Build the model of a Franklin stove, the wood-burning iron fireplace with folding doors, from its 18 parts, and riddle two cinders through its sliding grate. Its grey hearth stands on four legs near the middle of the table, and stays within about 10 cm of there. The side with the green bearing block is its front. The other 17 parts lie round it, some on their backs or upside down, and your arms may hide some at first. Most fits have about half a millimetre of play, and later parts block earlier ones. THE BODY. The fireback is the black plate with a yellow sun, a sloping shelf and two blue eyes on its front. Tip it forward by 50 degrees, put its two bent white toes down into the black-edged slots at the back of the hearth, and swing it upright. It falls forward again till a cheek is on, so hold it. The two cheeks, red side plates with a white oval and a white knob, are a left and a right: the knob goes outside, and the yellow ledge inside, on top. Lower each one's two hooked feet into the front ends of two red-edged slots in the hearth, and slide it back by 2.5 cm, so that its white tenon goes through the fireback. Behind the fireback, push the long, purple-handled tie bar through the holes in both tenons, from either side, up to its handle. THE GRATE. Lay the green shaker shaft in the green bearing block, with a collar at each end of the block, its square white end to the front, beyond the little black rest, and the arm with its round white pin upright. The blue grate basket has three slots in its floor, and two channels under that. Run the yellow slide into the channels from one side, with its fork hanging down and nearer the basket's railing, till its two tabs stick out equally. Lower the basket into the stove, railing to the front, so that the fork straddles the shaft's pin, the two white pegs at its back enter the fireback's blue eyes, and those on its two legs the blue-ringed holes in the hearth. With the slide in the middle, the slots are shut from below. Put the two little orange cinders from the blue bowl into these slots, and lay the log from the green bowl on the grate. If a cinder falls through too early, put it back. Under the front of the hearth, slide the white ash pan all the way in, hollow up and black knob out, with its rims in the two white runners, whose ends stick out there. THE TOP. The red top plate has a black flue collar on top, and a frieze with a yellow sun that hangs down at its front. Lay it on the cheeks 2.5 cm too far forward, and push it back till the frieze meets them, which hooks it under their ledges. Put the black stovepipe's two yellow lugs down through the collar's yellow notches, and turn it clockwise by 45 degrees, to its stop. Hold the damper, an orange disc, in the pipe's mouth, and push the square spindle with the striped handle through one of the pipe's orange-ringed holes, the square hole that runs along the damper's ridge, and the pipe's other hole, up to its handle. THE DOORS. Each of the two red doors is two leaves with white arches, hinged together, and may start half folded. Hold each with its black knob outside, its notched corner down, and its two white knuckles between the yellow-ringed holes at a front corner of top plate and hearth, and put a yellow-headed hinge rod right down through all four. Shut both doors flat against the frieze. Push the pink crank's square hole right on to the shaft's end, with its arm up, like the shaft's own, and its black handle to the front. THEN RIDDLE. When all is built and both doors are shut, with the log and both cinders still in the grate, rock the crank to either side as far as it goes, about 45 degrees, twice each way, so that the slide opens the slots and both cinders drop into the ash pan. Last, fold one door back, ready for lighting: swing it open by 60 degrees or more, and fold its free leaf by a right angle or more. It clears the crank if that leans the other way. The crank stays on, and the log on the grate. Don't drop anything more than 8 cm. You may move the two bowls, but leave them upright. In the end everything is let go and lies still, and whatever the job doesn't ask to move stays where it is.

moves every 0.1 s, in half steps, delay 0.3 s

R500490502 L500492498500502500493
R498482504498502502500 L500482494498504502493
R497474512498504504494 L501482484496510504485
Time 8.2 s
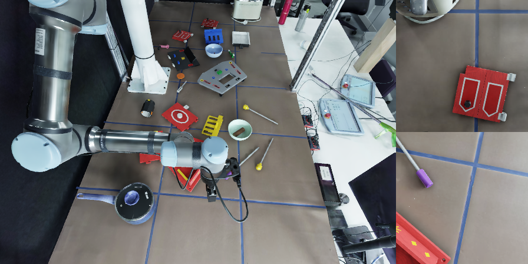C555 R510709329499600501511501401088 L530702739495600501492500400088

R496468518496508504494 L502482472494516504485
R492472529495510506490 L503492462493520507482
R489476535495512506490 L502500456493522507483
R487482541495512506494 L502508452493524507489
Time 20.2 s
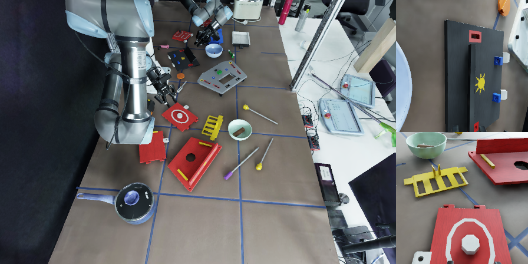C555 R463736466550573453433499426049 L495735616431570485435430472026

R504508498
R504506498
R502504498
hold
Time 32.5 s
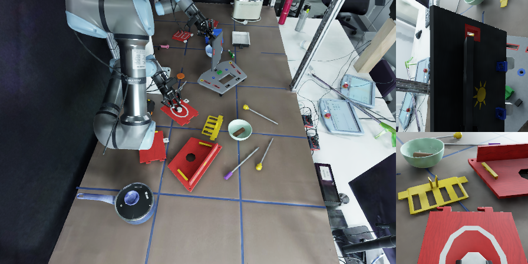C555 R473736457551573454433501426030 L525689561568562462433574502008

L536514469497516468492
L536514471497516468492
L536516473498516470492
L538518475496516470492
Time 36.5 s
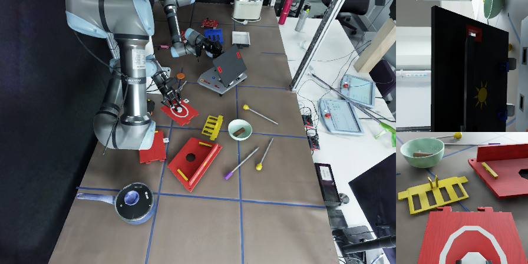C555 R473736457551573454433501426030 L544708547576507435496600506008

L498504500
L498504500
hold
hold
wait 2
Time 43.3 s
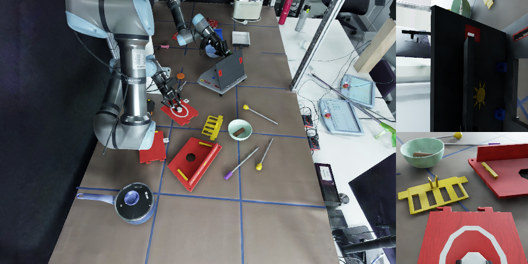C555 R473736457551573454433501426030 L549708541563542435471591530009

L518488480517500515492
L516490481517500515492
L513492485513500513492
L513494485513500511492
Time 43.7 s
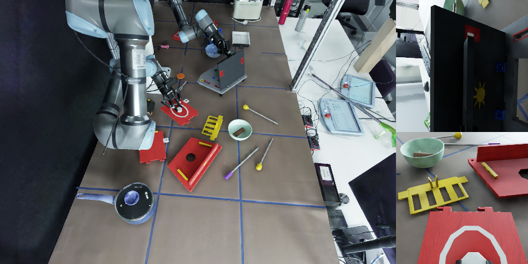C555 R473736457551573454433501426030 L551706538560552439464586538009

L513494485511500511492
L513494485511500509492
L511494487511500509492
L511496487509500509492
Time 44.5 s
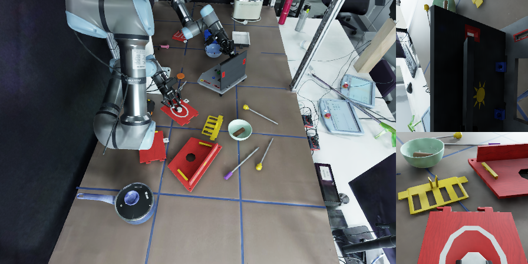C555 R473736457551573454433501426030 L555704534554563445457578546009

L507498491506500505492
L505498492504500506492
L505498492504500504492
L505498492504500504492
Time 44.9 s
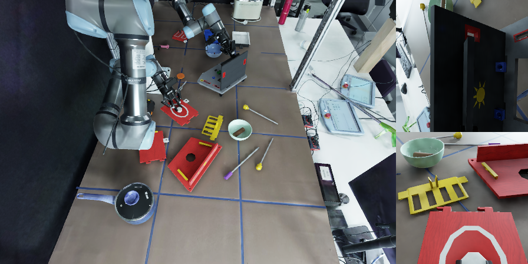C555 R473736457551573454433501426030 L556704533552566446455575548009

L505498492
L505498492504500504492
L505498494
L505498494
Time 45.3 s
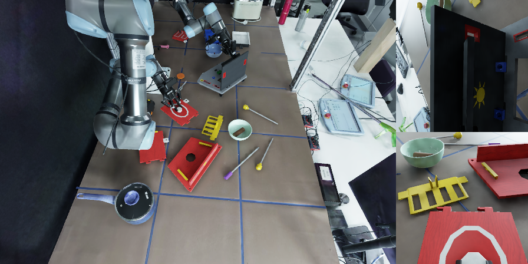C555 R473736457551573454433501426030 L556703532551568448453573550009

L505498494504500504492
L505498494
L505498494504500504492
L505498494504500504492
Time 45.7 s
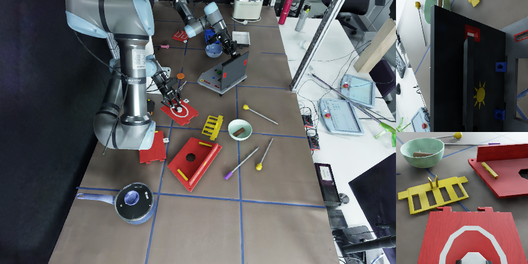C555 R473736457551573454433501426030 L557703532550570449452572551009

L505498494
L503498494
L504500496
L502500496
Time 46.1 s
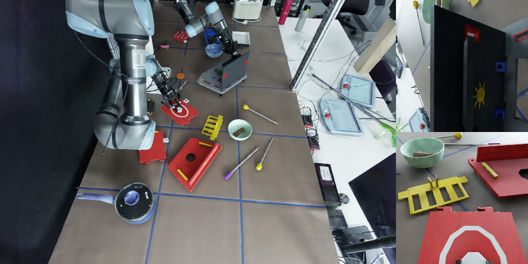C555 R473736457551573454433501426030 L557703531549571450451570552009

hold
hold
hold
hold
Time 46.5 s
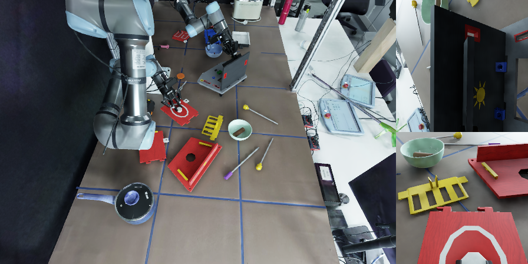C555 R473736457551573454433501426030 L558703531549572451451569553008

hold
R500492502506504500490
R502482504512510499490
R507474509520516496490
R509468515526522496490
R514466521530524494490
R518466525532526493490
R520466528532526493490
R523468530532524493490
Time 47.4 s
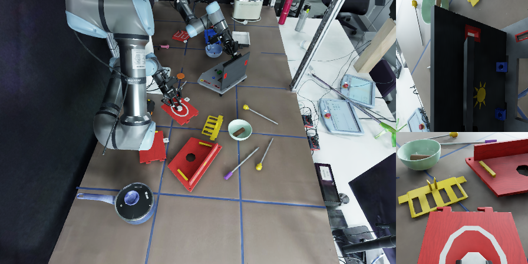C555 R473733458549575456429506430030 L558703530549572451451569553008

R523470532532524493490
R523472534532522493490
R525474536532522493490
R525474538532522493490
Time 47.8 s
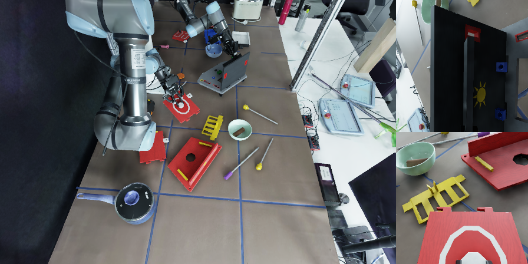C555 R476730461547579461422517439030 L558703530549572451451569553008

R525476538532520495490
R525476540534520495490
R525476540534520495490
R525478540534520495490
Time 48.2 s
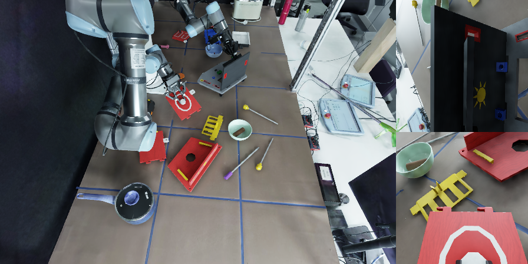C555 R478727465546583467418526450030 L558703530549572451451570553008

R525478540532518495490
R525478540532518495490
R525480540532518495490
R525480540534518495490
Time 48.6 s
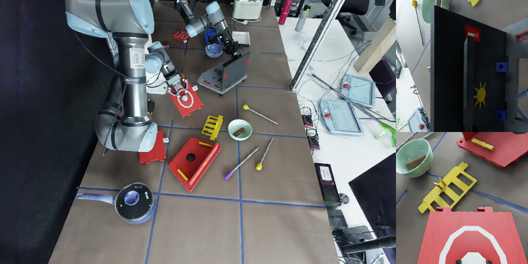C555 R481724470545586475415534461030 L558703530549572451451570553008

R525480540534518495490
R524480542534518497490
R524480542534516497490
R524480542534516497490
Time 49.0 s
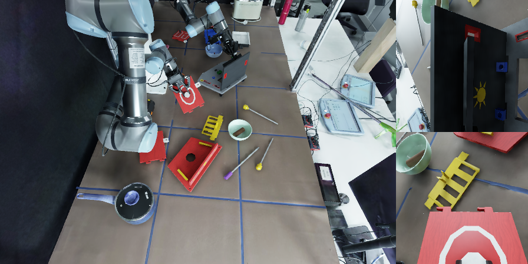C555 R484722474545587483413540472030 L558703530549572451451570553008

R526482542534516497490
R525484540534516499490
R525484540534516499490
R523484540534516499490
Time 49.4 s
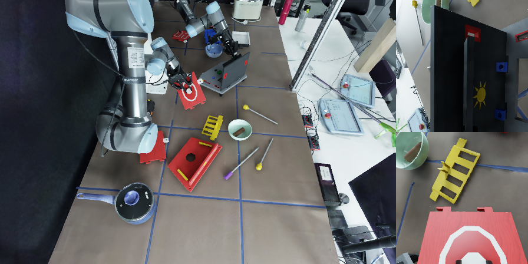C555 R487719480546589493412544484030 L558703530549572451451570553008

R523484540532516501490
R523484540532516501490
R526484542532514501490
R526484542532514503490
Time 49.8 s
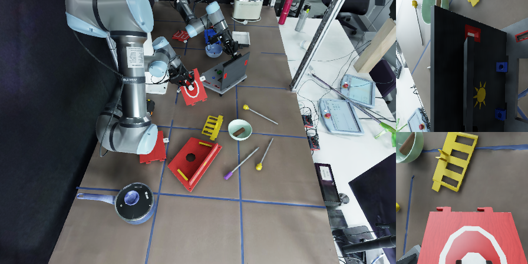C555 R490718484546589501411546495030 L558703530549572451451570553008

R526484544532514503490
R526484542532514503490
R526484542530514504490
R526484542530514504490
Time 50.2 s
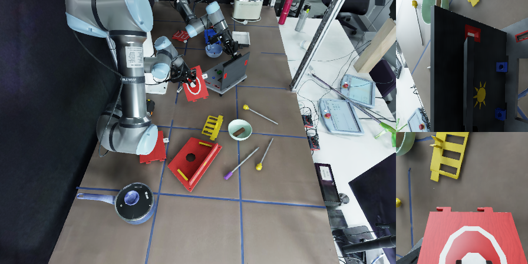C555 R493715489546588511411545508030 L558703530549572451451570553008

R526484544531514506490
R524484542531514506490
R526484542529514506490
R526486542529512506490
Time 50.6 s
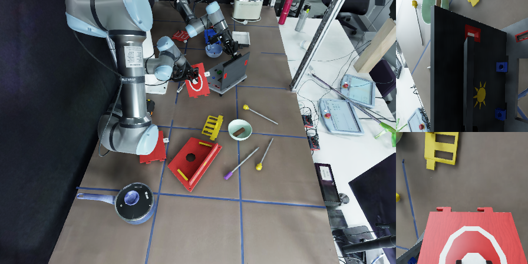C555 R496714494546587520411542519030 L558703530549572451451570553008

R526486542527512506490
R526486542527512508490
R526486542525512508490
R526484542525512508490
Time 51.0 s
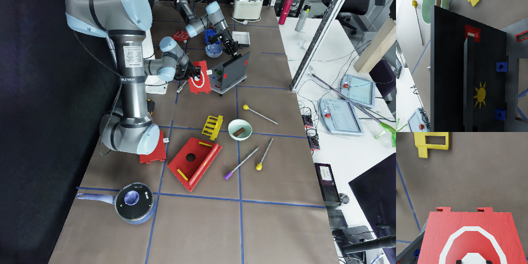C555 R499712499545585527412537529030 L558703530549572451451570553008

R528484542525510508490
R528486542523510508490
R527486540523510510490
R529486540523510510490
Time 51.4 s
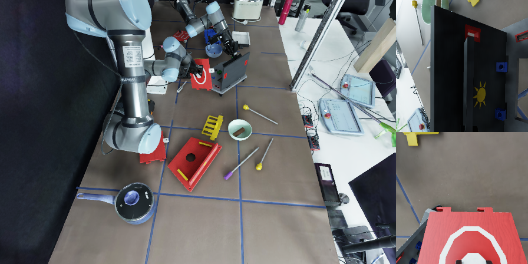C555 R502710504544583534412531537030 L558703530549572451451570553008

R529486540523510510490
R529488540523510510490
R529490538525510510490
R529492536525508510490
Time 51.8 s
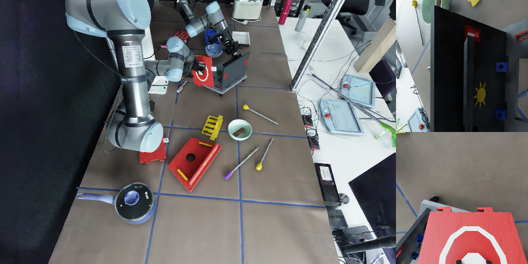C555 R505708509542581540413524543030 L558703530549572451451570553008

R527494534525508510490
R527494530523508508490
R524496528523506508490
R522496522519506506490
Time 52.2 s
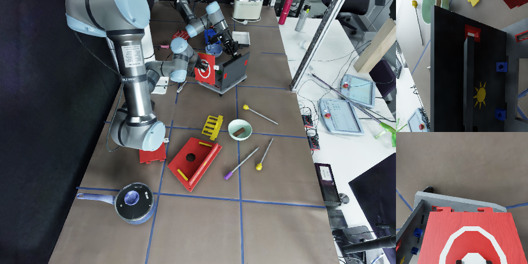C555 R509707513541579546414516549030 L558703530549572451451570553008

R520500518519506506490
R517504513518504504490
R517508509518504504490
R515510507518504503490
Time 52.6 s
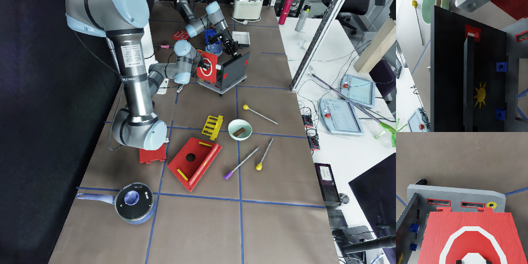C555 R512707517539576552415508552030 L558703530549572451451570553008

R512510505514502503490
R510510501510502501490
R508510499506502501490
R506510498
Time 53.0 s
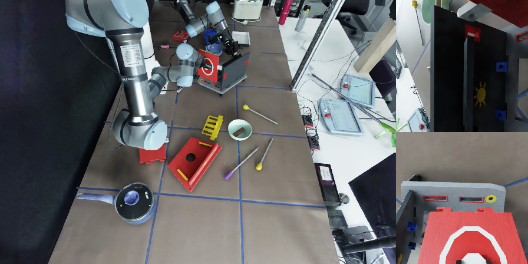C555 R514708518539572557416503554030 L558703530549572451451570553008

R506510498
R506510498
R506510498
R504510498
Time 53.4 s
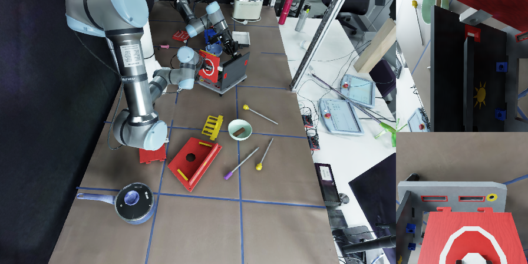C555 R515709518539571559416500555030 L558703530549572451451570553008

R504508498
R504506498
R504506498
R504506498
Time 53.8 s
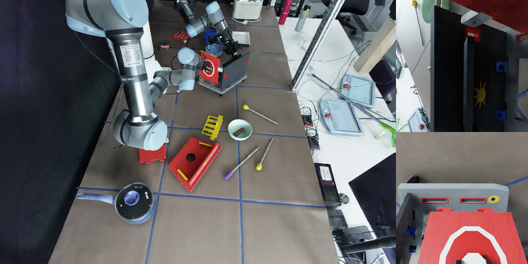C555 R515710518539571559417500555030 L558703530549572451451570553008

R504508498
R504508498
R504508498
R504506498
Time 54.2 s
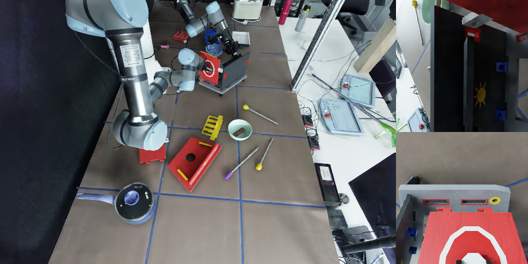C555 R516711517539570559417500555030 L558703530549572451451570553008

R504506498
R504504500
hold
hold
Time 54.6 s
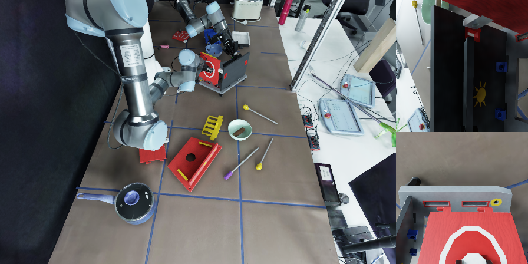C555 R516712517539570559417500555030 L558703530549572451451570553008

hold
hold
R502498500
R504498500502498498490
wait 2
R504502498
R504506498
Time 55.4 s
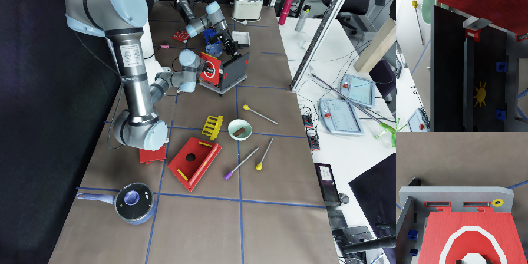C555 R516712517539570559417500555030 L558703530549572451451570553008

R504510496
R504512496
R504512498
R504512498
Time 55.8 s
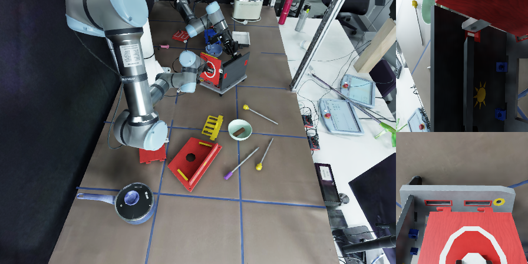C555 R517712517539570560416500555030 L558703530549572451451570553008

R502512498
R502510498
R500510500
R500510500
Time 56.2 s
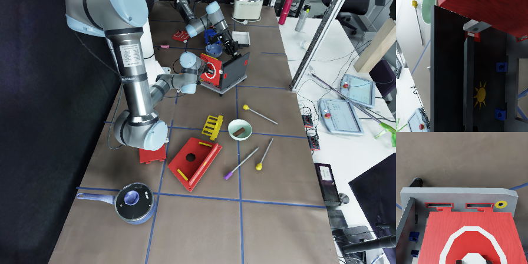C555 R517714517539570560416500554030 L558703530549572451451570553008

R500508500
R498508500
R498508500
R498508500
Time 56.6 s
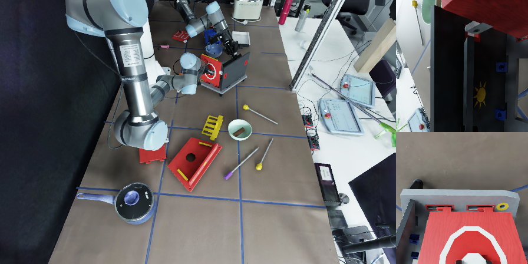C555 R518715516539570560416500554030 L558703530549572451451570553008

R498510502
R496510502
R496510502
R496508502
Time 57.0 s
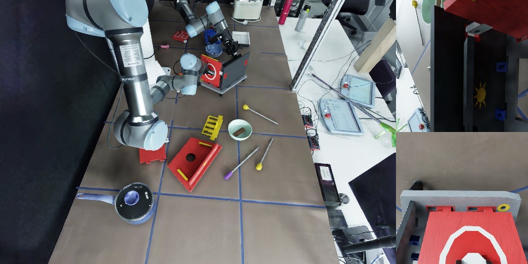C555 R518715516539570560416500555030 L558703530549572451451570553008

R496508502
R498508502
R498508502
R498508500
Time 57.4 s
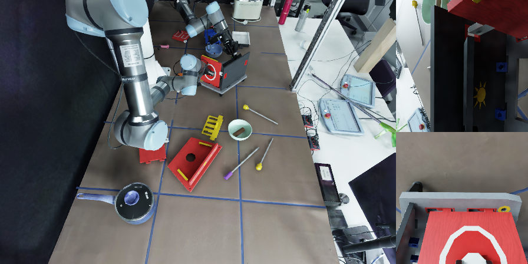C555 R518716516539570560416500555030 L558703530549572451451570553008

R498506500
R496504500
R496502502
R496502502
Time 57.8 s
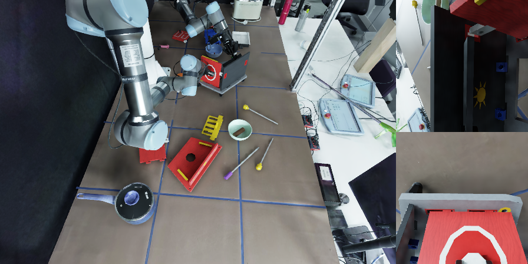C555 R518717516539570560416500555030 L558703530549572451451570553008

R496502502
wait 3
R498502500498500500514
hold
hold
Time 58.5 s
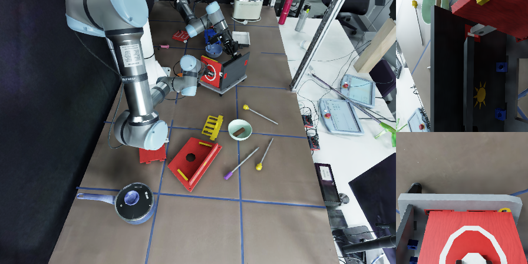C555 R518718516540569560416501555030 L558703530549572451451570553008

hold
hold
R500498500500500500489
R500498500500500500489
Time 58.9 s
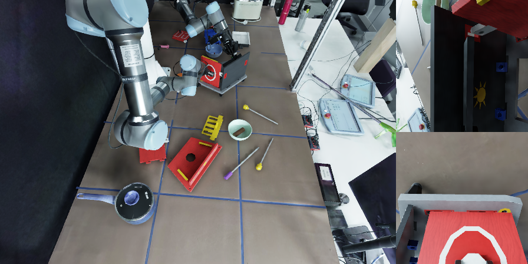C555 R518718516540570560416501555038 L558703530549572451451570553008

R500498500502500500489
hold
hold
hold
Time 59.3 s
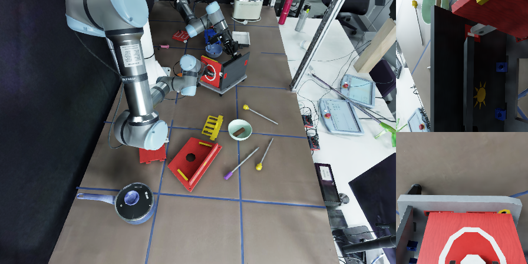C555 R518718516540570559416501555040 L558703530549572451451570553008

hold
hold
hold
hold
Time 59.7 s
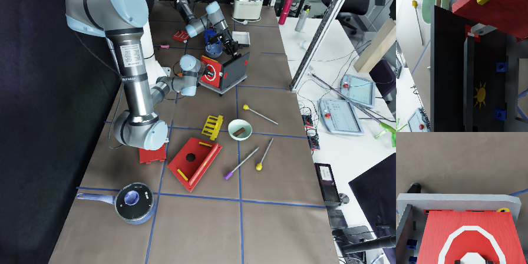C555 R517717517540569560416501555033 L558703530549572451451570553008

hold
hold
R504498498
R506498496
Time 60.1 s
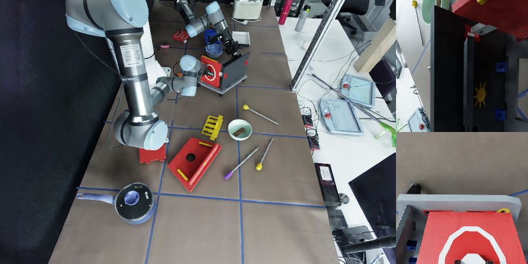C555 R518718516540569560416500555033 L558703530549572451451570553008

R510498495
R509498493
R511498493
R511498493
R511498493
R513498493
R513498493
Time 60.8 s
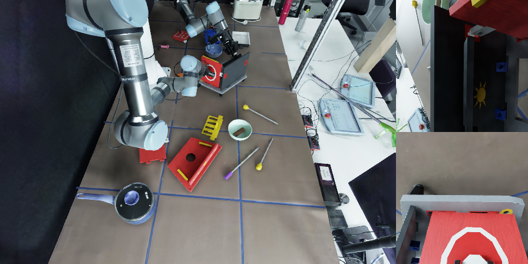C555 R518718516540570560416500555033 L558703530549572451451570553008

R513498493
R513498493
R515500493
R512498495
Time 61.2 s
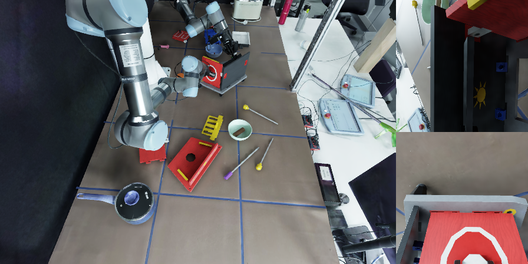C555 R520718515539570560416500554033 L558703530549572451451570553008

R510498497
R508498497
R506498498
R506498498
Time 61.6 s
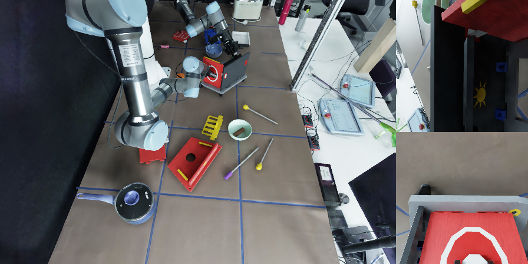C555 R521718514539570560416500555033 L558703530549572451451570553008

R506498498
R508498497
R508498497
R506498498
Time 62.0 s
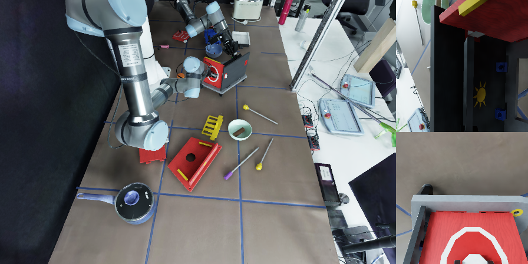C555 R522718513539570560416500555033 L558703530549572451451570553008

R506498498
R506498498
R506498498
R506500498
